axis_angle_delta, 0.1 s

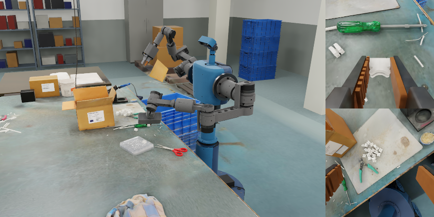R 299 -497 348, 55 1 -83, -55 -74 -38, 68. L 425 -1 69, -17 -75 -64, -97 24 -2, 18. Camera 942 1678 811, -32 -88 -34, -94 34 0

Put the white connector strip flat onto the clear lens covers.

right position: 0.0 0.0 0.0
left position: 0.5 0.6 0.5; rotation: 0.81 -0.53 -0.26 4.0; gripper: 0.0
